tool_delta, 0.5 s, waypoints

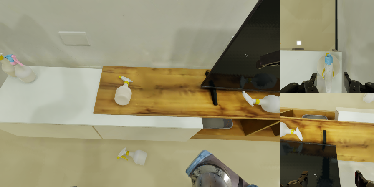R 409 328 313, 1 87 49, -100 3 -3, 88. L -777 548 606, 0 100 2, 2 -2 100, 55. Camera 1187, 2 85 53, 100 -2 0

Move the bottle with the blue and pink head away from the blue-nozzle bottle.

L422468488507466528499
